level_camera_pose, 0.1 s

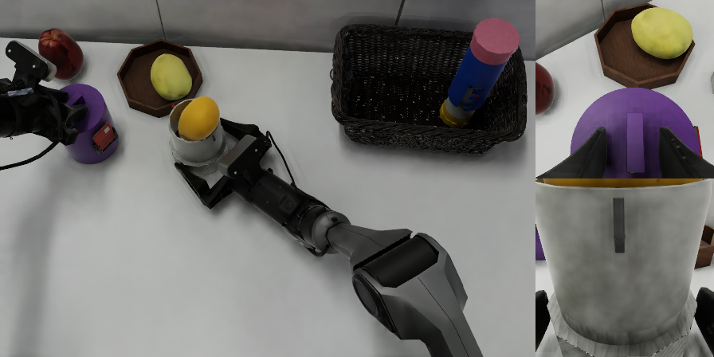R -102 922 472, -76 13 64, 64 -1 77, 99. L -292 832 496, 43 71 56, 79 0 -61, 33. Camera 951, 0 91 41, 100 0 0
R475730368424513564564499577099 L427708374543571556579500439033

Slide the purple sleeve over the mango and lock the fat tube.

R475730368424513564564499577100 L427708374543571556579500439032
